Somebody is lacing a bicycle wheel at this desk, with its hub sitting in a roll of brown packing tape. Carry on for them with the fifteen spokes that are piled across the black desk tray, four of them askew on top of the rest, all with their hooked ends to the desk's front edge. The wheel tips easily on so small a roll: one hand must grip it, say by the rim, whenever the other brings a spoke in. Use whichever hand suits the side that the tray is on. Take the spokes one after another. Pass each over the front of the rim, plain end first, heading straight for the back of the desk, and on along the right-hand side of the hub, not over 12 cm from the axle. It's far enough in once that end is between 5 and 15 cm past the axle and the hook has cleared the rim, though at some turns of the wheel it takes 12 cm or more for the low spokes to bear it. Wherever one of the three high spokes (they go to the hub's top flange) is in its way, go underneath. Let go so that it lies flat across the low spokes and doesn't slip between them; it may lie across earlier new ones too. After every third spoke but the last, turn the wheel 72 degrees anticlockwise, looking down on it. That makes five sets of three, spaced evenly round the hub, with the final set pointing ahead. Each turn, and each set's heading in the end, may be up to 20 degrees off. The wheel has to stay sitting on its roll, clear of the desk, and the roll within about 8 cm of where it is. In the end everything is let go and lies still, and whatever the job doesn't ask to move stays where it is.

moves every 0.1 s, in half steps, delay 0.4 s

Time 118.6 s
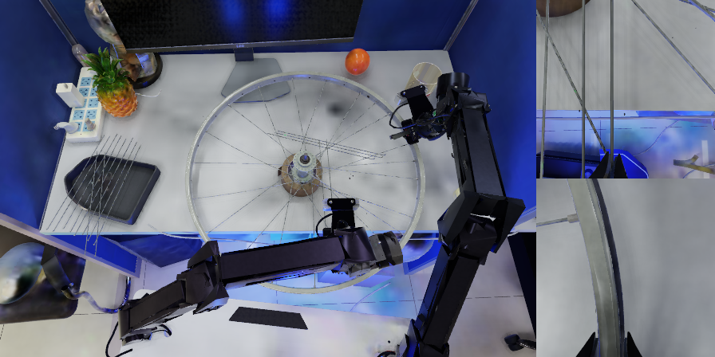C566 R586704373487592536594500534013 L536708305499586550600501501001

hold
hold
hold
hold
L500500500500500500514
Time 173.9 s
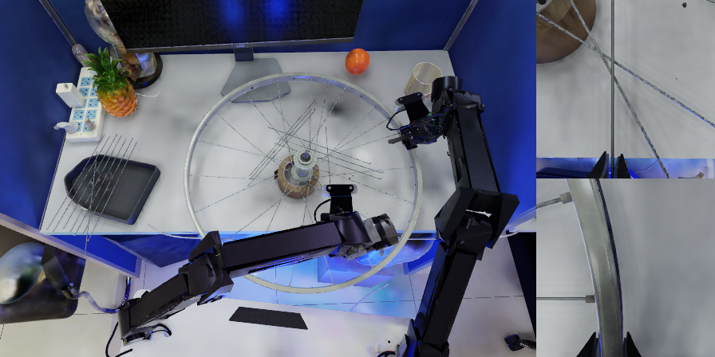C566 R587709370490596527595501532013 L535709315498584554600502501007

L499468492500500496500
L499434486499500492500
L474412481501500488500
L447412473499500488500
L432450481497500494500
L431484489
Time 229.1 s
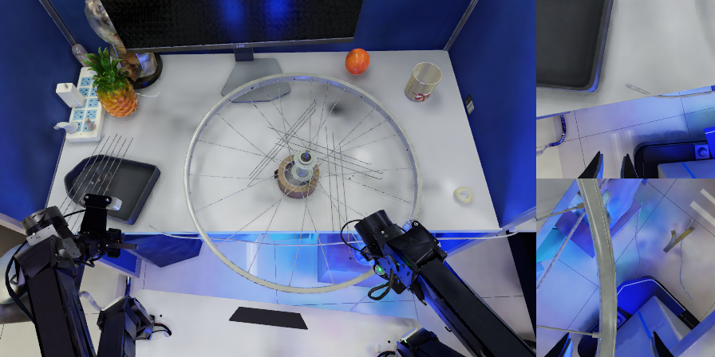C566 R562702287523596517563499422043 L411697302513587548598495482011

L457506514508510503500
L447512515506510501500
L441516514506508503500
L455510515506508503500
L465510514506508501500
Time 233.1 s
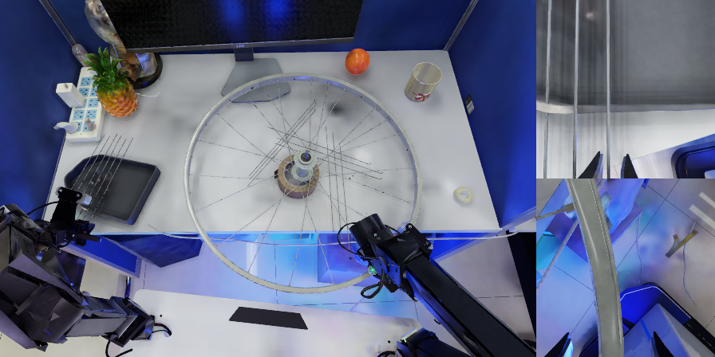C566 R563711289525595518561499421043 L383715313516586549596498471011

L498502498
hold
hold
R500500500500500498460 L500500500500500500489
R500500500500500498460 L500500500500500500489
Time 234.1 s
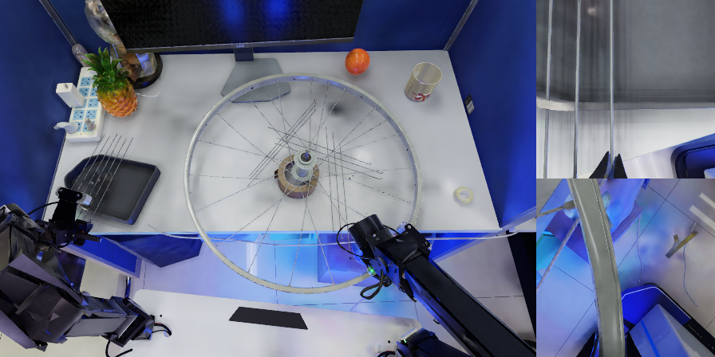C566 R563712289525595518562499421013 L383715313515586548596499472001

L500468500
R511500507500494500490 L511446491
R520498516500490500490 L522436482
R529494527500482500490 L518458484
R536494533500478500490 L509486491
R539494544500474500490 L504498498
R540496552500470500490
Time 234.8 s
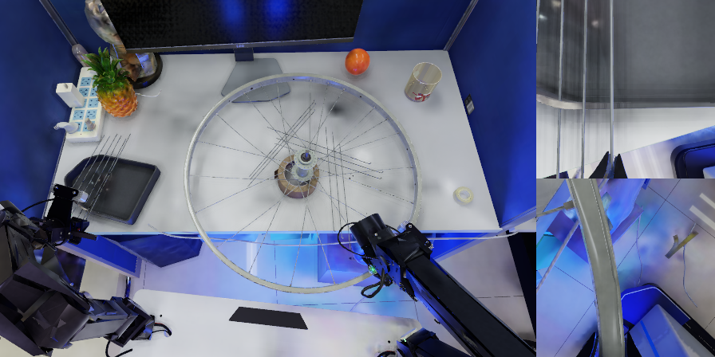C566 R564712290525595518563499422013 L384708312515586549596499472001

R538498558500468500490
R535498563502468502490
R529498565502466502490
R525498568502466504490
R523498570502466504490
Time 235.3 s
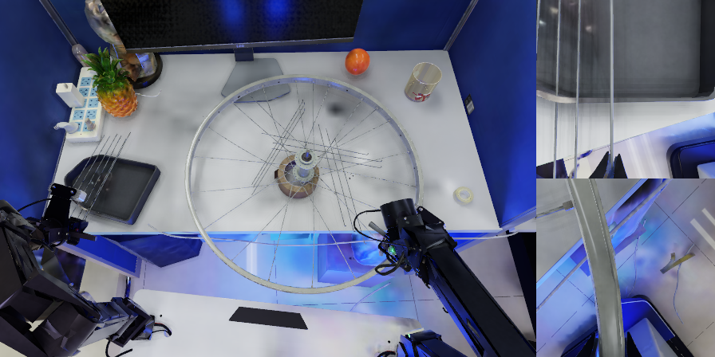C566 R574711298522595521575497434013 L385705311515586548596499472001

R519498570505466506490
R515498571505464506490
R512496573505464506490
R508496576505464506490
R506496578505464506490
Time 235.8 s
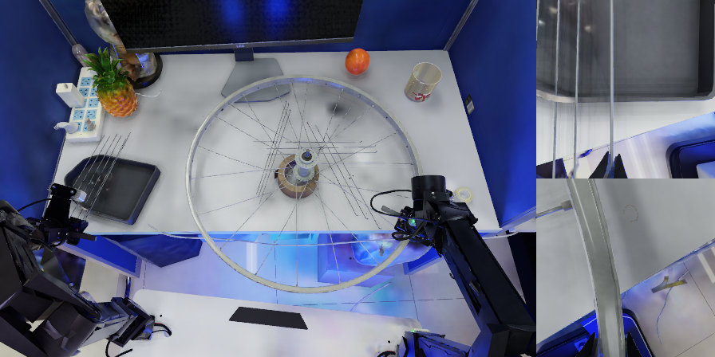C566 R583711312518596524587496451013 L385705311515586548596498472001

R502496578505464506490
R500494576505466506490
R496494575503466506490
R494494575503466506490
R490494575503466506490
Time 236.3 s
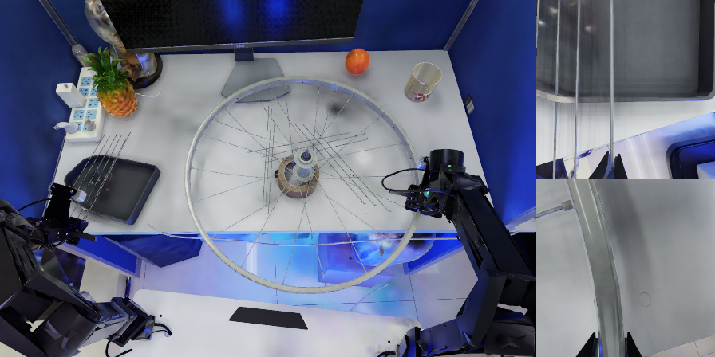C566 R589711328511596526596497473013 L385705311515586548596498472001

R488496574503466506490
R481496572503464506490
R479494571503464506490
R473494569503464506490
R470496563501466506490
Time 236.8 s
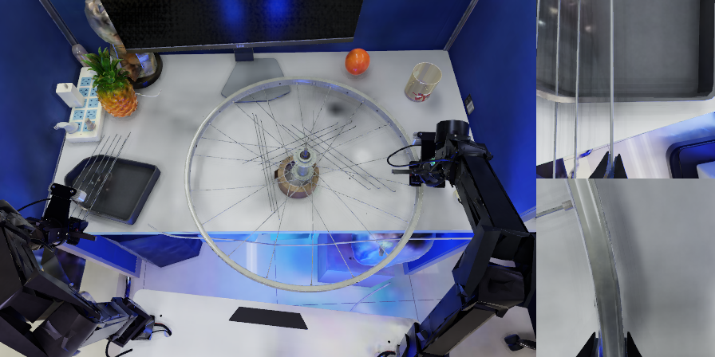C566 R591711345504596528600497496013 L385705311515586548596498472001

R472496543501474506490
R473498533501478506490
R473498531501480506490
R473498531503480506490
R472498525503482506490
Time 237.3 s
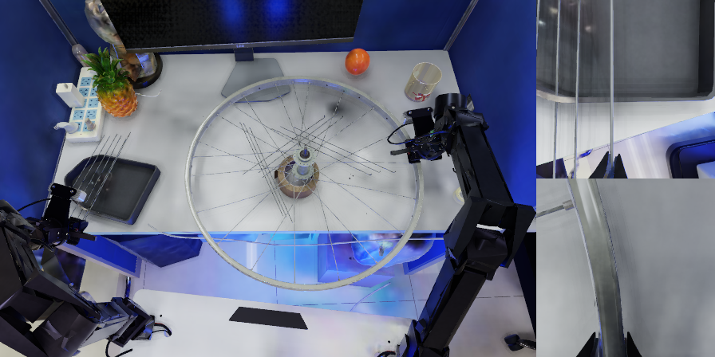C566 R590711361497596528598498517013 L385705311515586548596498472001

R476498517501484506490
R476498517500486504490
R475498515500486504490
R475498515503486506490
R476500517503486506490
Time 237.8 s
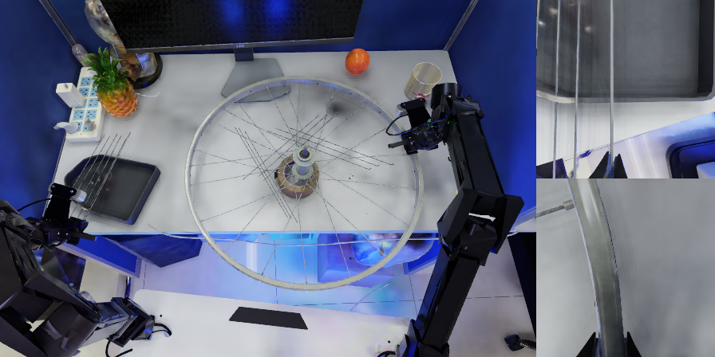C566 R589711367494596527597499526013 L385705311515586548596498472001

R476500519503484506490
R477498512500486504490
R479496506500490504490
R482496502500492504490
R482498500502492504490
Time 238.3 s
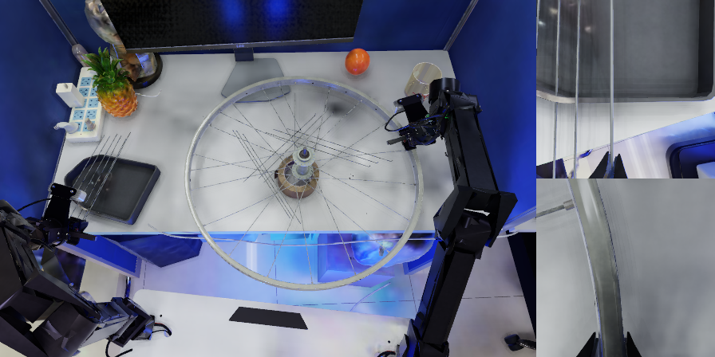C566 R587711371492596527595499530013 L385705311515586548596498472001

R482498500502492504490
R482496502502492504490
R482494502500492502490
R484496500500492502490
R484498500500494504490
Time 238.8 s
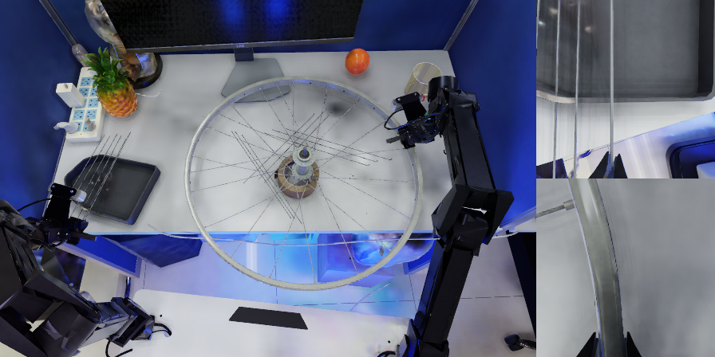C566 R587711372491596527595500532013 L385705311515586548596498472001

R486500499500496504490
R490500499
R496498500
hold
hold
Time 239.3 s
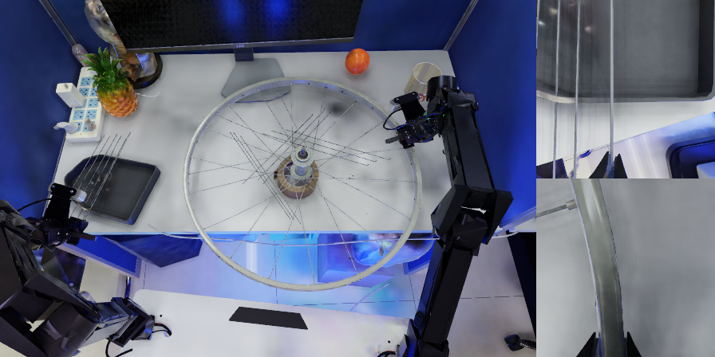C566 R586711372491596527594500534013 L385705311515586548596498472001

hold
hold
L527492493500498498500
L555482486500494496500
L551488485497494494500
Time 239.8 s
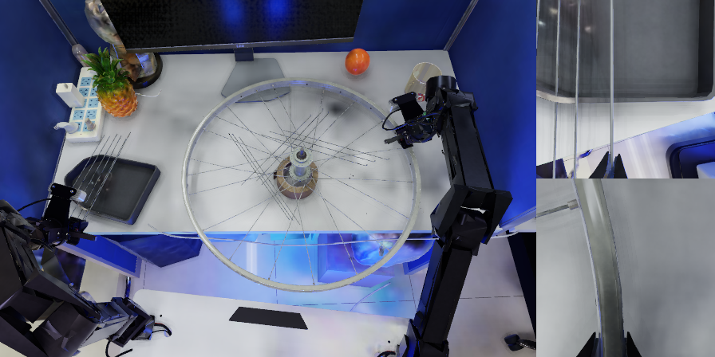C566 R585711372490596527593500536013 L385705311515586548596498472001

L550490483495492492500
L560490482495492492500
L570484479493492493500
L543494484493492495500
L540496480493490495500
L554492476493490495500
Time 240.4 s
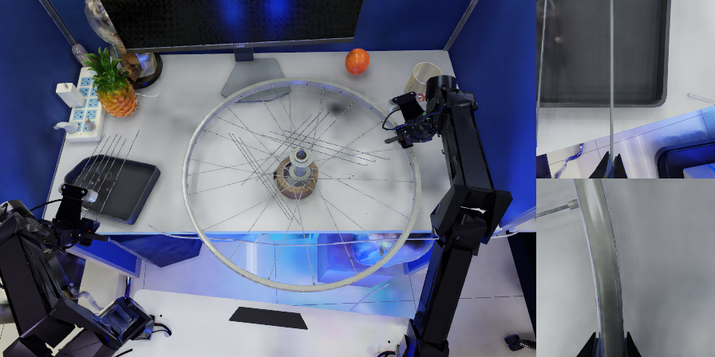C566 R585711372490596527593500536013 L397700309516585550597496474001

L568486475493490495500
L540496482494492497500
L538496480493490495500
L550492479493490495500
L562486476493490493500
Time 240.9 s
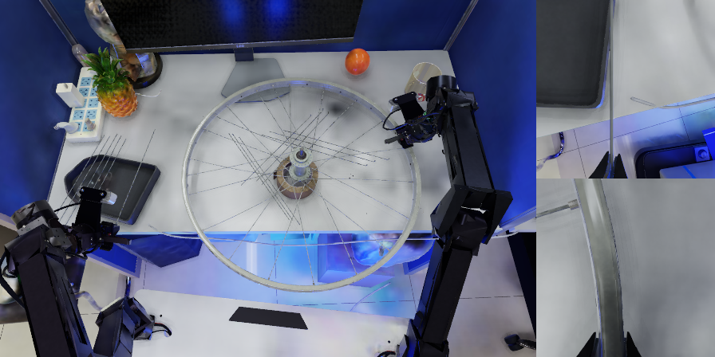C566 R585711372489596527593500536013 L411696305519585549597492477001

L534494482494488497500
L534492482496486496500
L546488479496488496500
L558484476495488494500
L531490487496486498500
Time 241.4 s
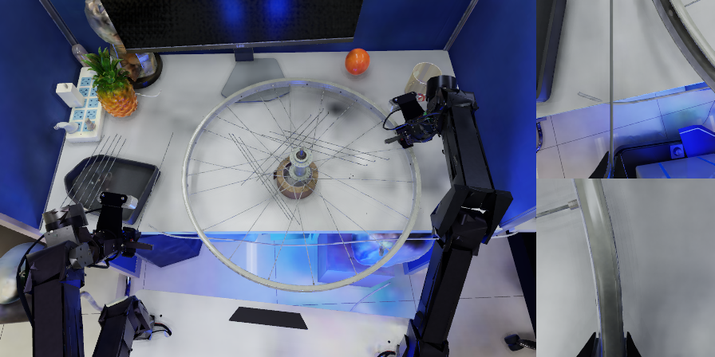C566 R585711372489596527594501535013 L426692300522585548597486481001

L529490487498484498500
L542486482498484496500
L554480478497484494500
L529488491500482498500
L529490489500482498500
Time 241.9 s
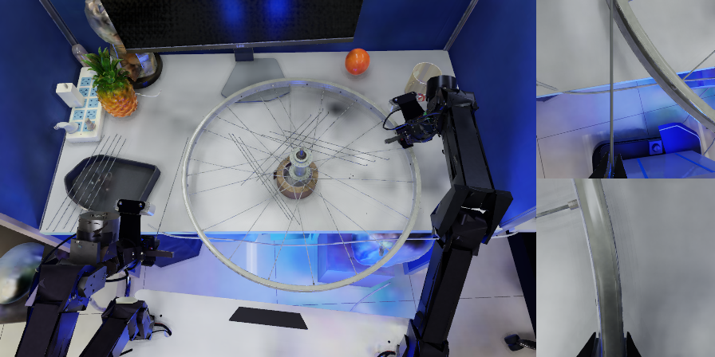C566 R585711372489596527594501535013 L437689295524585547597482483001

L542486482502484496500
L556482476501484494500
L531488491502482496500
L531488489504484496500
L542484480503486494500
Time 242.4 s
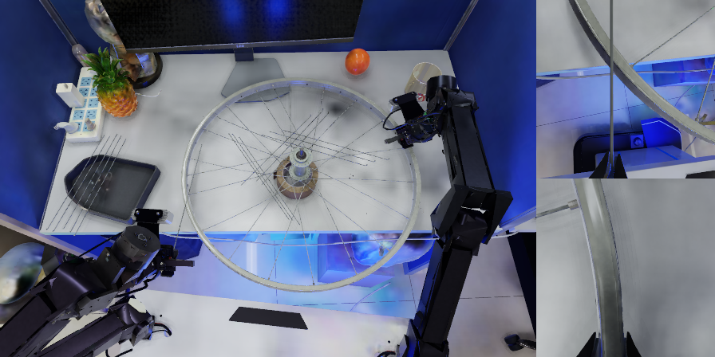C566 R585711372489596527594501535013 L450685289527586544596477486001

L555484472503486492500
L533488489506486495500
L533488487505488493500
L544486475505488493500
L555486466503488492500
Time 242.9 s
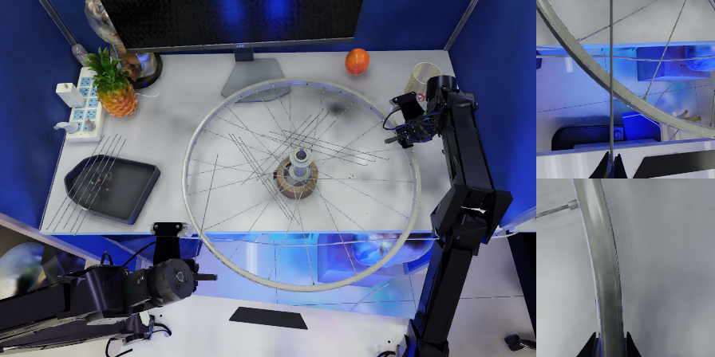C566 R585711372489596527594501535013 L462682281529585543596472491001

L535492484505490493500
L532490483505490491500
L545488473507490491500
L556490462505490489500
L536492482507492491500
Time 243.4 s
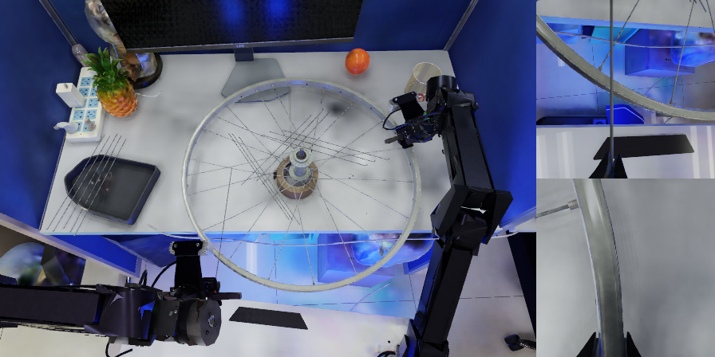C566 R585711372489596527594501535013 L473681272530585542595468496001

L538492480507492491500
L547492469507492491500
L554494458505494489500
L536492478507494489500
L538494476507494489500
